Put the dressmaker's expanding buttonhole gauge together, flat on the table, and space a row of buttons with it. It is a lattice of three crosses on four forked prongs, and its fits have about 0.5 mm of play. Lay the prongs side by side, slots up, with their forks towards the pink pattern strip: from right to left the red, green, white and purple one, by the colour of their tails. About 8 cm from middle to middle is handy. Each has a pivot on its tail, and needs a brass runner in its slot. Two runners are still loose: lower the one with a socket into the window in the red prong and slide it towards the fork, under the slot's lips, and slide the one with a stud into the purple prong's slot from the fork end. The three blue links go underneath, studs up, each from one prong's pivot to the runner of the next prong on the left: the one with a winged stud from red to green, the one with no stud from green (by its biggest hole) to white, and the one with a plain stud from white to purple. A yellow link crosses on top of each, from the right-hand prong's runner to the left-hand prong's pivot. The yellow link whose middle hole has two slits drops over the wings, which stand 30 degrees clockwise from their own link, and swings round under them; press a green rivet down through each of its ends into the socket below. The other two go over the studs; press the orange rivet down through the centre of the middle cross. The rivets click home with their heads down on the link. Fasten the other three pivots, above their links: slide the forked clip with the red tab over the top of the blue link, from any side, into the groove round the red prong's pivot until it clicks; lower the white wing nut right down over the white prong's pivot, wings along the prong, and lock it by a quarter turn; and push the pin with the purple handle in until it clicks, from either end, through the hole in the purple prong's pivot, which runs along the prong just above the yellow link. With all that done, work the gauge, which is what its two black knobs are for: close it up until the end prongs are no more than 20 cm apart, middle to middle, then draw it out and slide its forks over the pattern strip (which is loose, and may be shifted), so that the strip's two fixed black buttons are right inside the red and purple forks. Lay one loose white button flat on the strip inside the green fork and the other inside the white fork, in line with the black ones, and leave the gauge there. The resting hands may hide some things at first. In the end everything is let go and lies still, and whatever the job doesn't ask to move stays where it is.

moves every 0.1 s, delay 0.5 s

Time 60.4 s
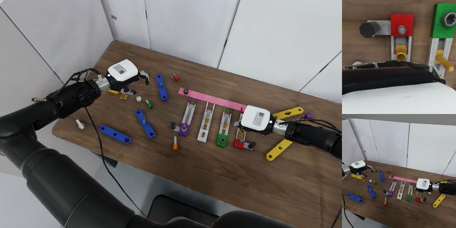C564 R578688328499600498405499530000e629609270 L471662361539592501579466552048e407608291

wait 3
R501499497
R501498495
R500489497
R500480499
R506482488500503499500e511478492
R511489475500505499500e518481483
R512497470499504499500
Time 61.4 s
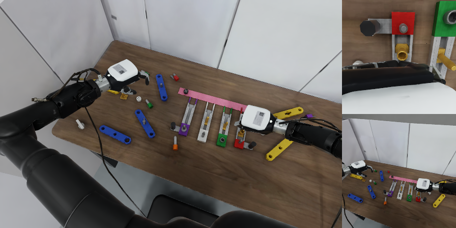C564 R578688328499600497405500530000e629609270 L471662361539592501579466552048e407608291

R510500474499503499500
R505502487
R501505496
R501507500
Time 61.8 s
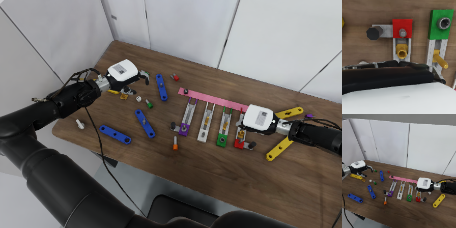C564 R578683326498600497405499531000e631605269 L471662361539592501579466552048e407608291

R501507500
R500504501
R500502501
R500501502
